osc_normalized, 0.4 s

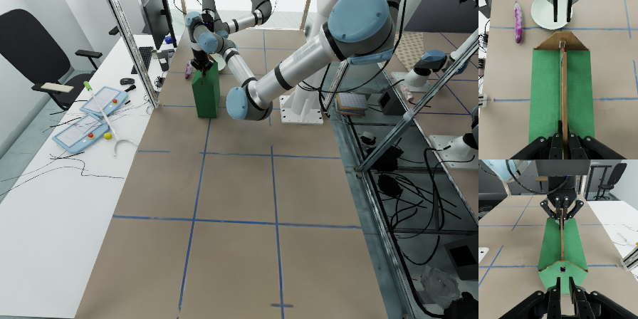R 617 -180 297, 2 71 -71, 100 -3 0, 19. L 618 15 275, -1 -18 -98, -100 2 0, 6. Camera 388 1115 996, 1 -56 -83, -100 -3 1

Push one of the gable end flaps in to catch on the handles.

[-0.005, 0.043, 0.002, 0.000, 0.000, 0.000, 0.59, -0.004, 0.002, 0.000, 0.000, 0.000, 0.000, 1.00]
